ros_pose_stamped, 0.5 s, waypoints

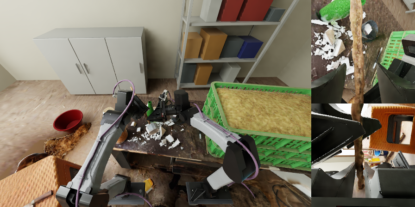R 272 89 304, 3 98 -18, 17 -19 -97, 14. L 325 116 304, 78 -25 -57, 26 -70 67, 47. Camera -106 49 802, 70 1 -71, 0 -100 -1
right_pose: {position: {x: 0.2725, y: 0.0886, z: 0.3040}, orientation: {x: -0.768, y: -0.054, z: -0.067, w: 0.635}}
right_gripper: {position: 0.0137}
left_pose: {position: {x: 0.3254, y: 0.1165, z: 0.3038}, orientation: {x: 0.841, y: 0.278, z: 0.376, w: 0.272}}
left_gripper: {position: 0.0466}

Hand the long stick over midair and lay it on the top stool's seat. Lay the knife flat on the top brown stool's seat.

right_pose: {position: {x: 0.2725, y: 0.0886, z: 0.3037}, orientation: {x: -0.768, y: -0.054, z: -0.068, w: 0.635}}
right_gripper: {position: 0.0000}
left_pose: {position: {x: 0.3291, y: 0.1149, z: 0.2954}, orientation: {x: 0.838, y: 0.289, z: 0.382, w: 0.262}}
left_gripper: {position: 0.0000}
